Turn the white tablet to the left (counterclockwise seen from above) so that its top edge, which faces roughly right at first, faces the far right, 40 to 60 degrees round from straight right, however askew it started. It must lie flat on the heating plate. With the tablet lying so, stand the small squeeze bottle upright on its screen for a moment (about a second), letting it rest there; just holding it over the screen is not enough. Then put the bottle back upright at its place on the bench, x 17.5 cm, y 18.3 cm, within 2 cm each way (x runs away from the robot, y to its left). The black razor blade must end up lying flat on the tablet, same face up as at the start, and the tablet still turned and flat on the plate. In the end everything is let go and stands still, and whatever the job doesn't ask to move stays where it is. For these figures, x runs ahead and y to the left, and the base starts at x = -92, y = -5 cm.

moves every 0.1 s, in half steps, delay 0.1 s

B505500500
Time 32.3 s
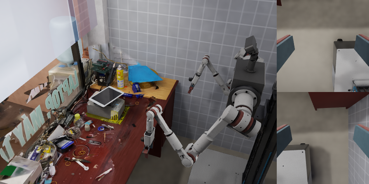C534 R613815715476596513542499591079e690802699 L517812535500600502539498592078e573791505 E500536

R502498504 L503502503 B510501500
R502498504 L503502503 B515501500
B518502500
B519502500
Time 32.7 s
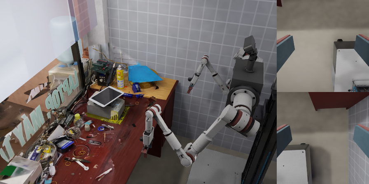C534 R611815716476596512542499591079e688802699 L515812536499600502539498592078e571791506 E500536

B519502500
B519503500
B519503500
B519503500
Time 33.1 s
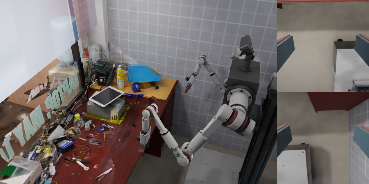C534 R607815718476596512542499591079e683802701 L511812537499600502539498592078e567791507 E500536

B519503500
B519503500
B519503500
B519503500
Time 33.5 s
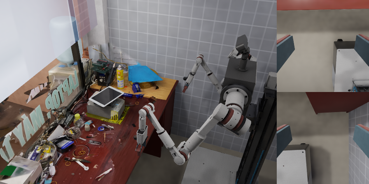C534 R602815719476596512542499591079e678802703 L506812539499600502539498592078e562791509 E500536

B519503500
B519503500
B519503500
B519503500
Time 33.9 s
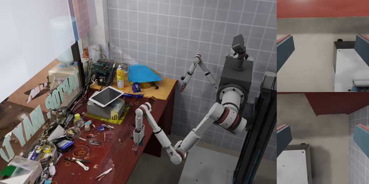C534 R597815721476596512542499591079e674802704 L501812541500600502539498592078e557791510 E500536

B519503500
B519503500
B519503500
B519504500
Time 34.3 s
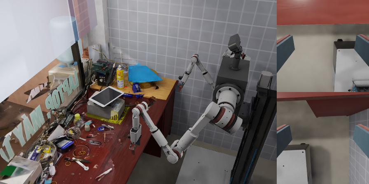C534 R592815722476596512542499591079e669802706 L496812542500600502539498592078e553791512 E500536

B519504500
B519504500
B519503500
B519503500
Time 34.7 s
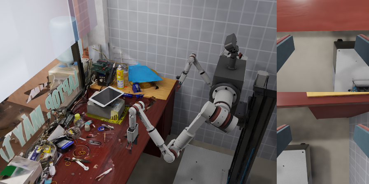C534 R588815724476596512542499591079e664802707 L492812543500600502539498592078e548791513 E500536

B519503500
B519503500
B519503500
B519503500
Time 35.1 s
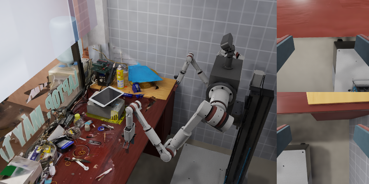C534 R582815726476596512542499591079e659802709 L486812545500600502539498592078e542791515 E500536

B520503500
B520503500
B520503500
B519503500
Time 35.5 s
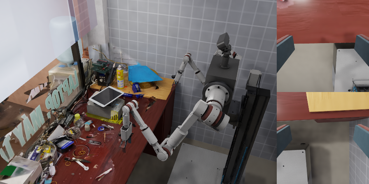C534 R578815727476596512542499591079e655802710 L482812547500600502539498592078e538791516 E500536

B519503500
B519503500
B519503500
B519503500
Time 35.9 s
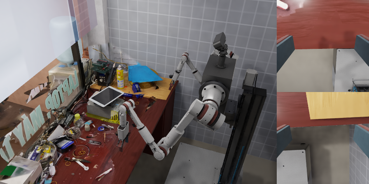C534 R573815729476596512542499591079e649802712 L477812548500600502539498592078e533791518 E500536

B519503500
B519503500
B519503500
B519504500
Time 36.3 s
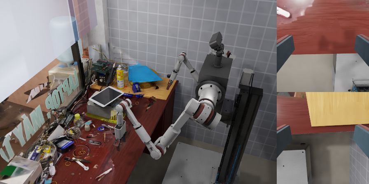C534 R568815730476596512542499591079e645802713 L472812550500600502539498592078e529791520 E500536

B519504500
B519504500
B519503500
B519503500
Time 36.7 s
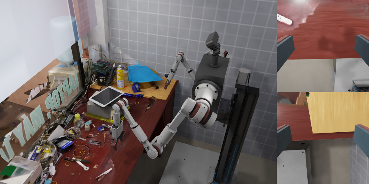C534 R564815731476596512542499591079e640802715 L468812551500600502539498592078e524791521 E500536

B519503500
B519503500
B519503500
B519503500
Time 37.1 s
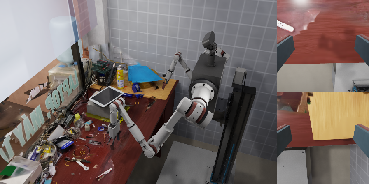C534 R559815733476596512542499591079e635802716 L463812553500600502539498592078e519791523 E500536

B519503500
B519503500
B519503500
B519503500
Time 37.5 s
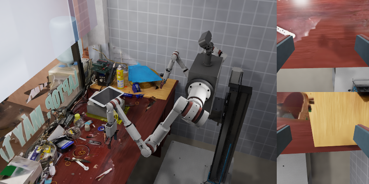C534 R554815735476596512542499591079e631802718 L458812554500600502539498592078e514791524 E500536

B519503500
B519503500
B519503500
B519503500
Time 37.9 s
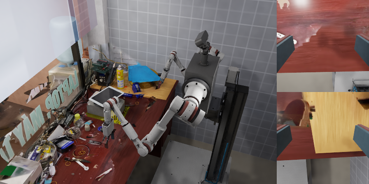C534 R549815736476596512542499591079e626802719 L453812556500600502539498592078e509791526 E500536

B519503500
B519503500
B520504500
B520504500
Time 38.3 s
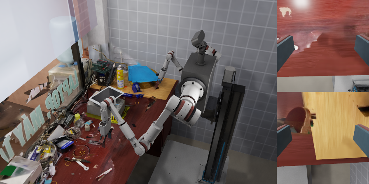C534 R545815738476596512542499591079e621802721 L449812557500600502539498592078e505791527 E500536

B520504500
B519503500
B519503500
B519503500
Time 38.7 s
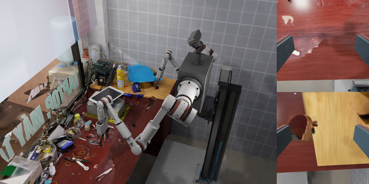C534 R540815739476596512542499591079e616802722 L444812559500600502539498592078e500791529 E500536

B519503500
B519503500
B519503500
B519503500
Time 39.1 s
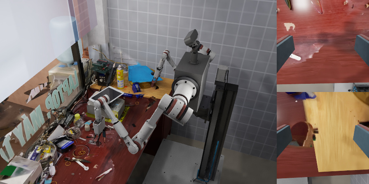C534 R534815741476596512542499591079e611802724 L438812561500600502539498592078e494791530 E500536

B519503500
B519503500
B519503500
B519503500
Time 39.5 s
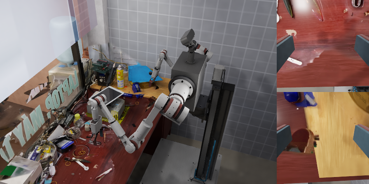C534 R530815742476596512542499591079e607802725 L434812562500600502539498592078e490791532 E500536

B519503500
B519503500
B519503500
B519503500
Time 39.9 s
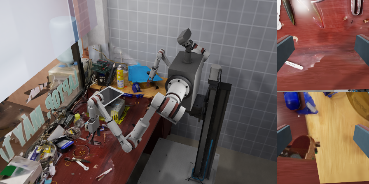C534 R525815744476596512542499591079e602802727 L429812564500600502539498592078e485791533 E500536

B519504500
B519504500
B519504500
B519503500
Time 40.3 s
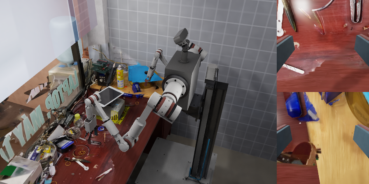C534 R521815745476596512542499591079e597802728 L425812565500600502539498592078e481791535 E500536

B519503500
B519503500
B519503500
B519503500
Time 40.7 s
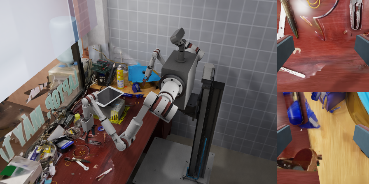C534 R516815747476596512542499591079e592802730 L420812566500600502539498592078e476791536 E500536

B515503500
B510502500
B505502500
hold
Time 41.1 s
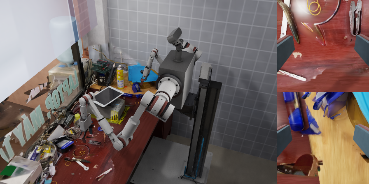C534 R512815748476596512542499591079e589802731 L416812568500600502539498592078e472791537 E500536

hold
hold
R496494495 L498494512
R493488488499496498500 L497488523500496500500
R485478480498492496495 L490476543503492501495
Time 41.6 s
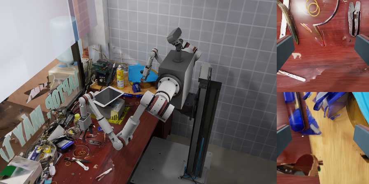C534 R512814748476596512542498591079e587802731 L416811569500600502538498592078e471790539 E500536

R480472474498492496495 L487468562503490501495
R473464466500490496492 L483460579503488501491
R469456457500488494494 L481454590503488501494
R464450450498486494491 L480450597503486503491
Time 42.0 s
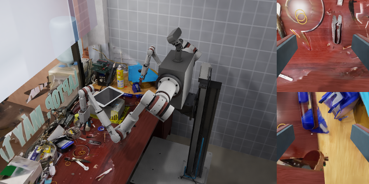C534 R508808741480597510535498594072e575799733 L413804583499600503530497595071e467785551 E500536

R461448449498484494494e412466508 L480452597503486503494
R459448448500484494491e413462504 L480458597503488501491
R458452446500484494494 L481462599503486501494
R456460440498482494491 L479466602503486501492e477448549
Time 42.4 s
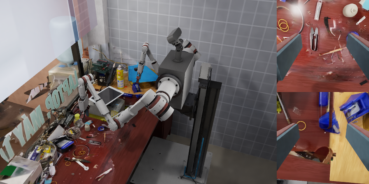C534 R499796728485599506522497597060e555791732 L408794606497600505517495598058e463773567 E500536

R456464440498482494494 L479472602503488501495e474446537
R459474437499484492493 L478480598501488502494
R455480432499484492500 L480484604503488501500
R454486430497482493494 L480490604503486501495
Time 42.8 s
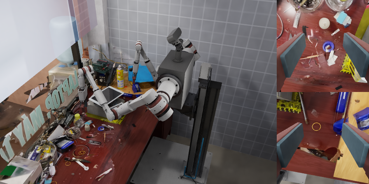C534 R491791716489599504511497599052e542786727 L403790626496600507508494599052e459763576 E500536

R456492432497482493500 L480496604503486501500e477438527
R457498433499484492494 L481496605503488501494e471430523
R458502435499484492500 L476498599502490504500
R463502442499486492495 L480500593501488502495
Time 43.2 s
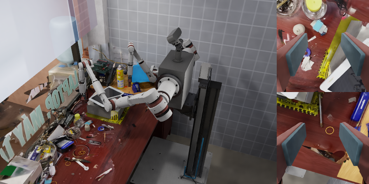C534 R482790702496600501499499600046e533781719 L398790648494599508498491600046e456749584 E500536

R467500447498488494500 L484498591501488502500
R475500461498490496500 L486500566500492500500e488412529
R481500471500492496500 L492496549500494500500e487420516
R489500483 L488494524
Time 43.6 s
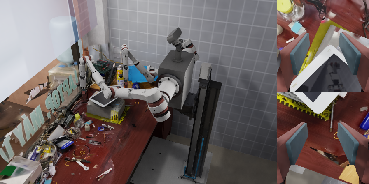C534 R476791692500600500490500600042e527777712 L395791667492599509489490599043e456732593 E500536

R495500489 L497498508
R498500494 L500498504
hold
hold
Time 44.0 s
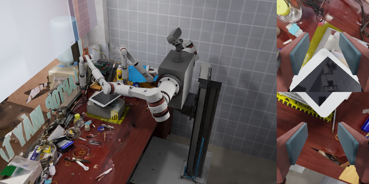C534 R475790690501600500489500599042e526776711 L394790668492599509489490599043e455726595 E500536

hold
R501516502500498500500 L502518504
R500534504 L500536506
R500552504497500499495 L502554506
R501564502497500499495 L503564503
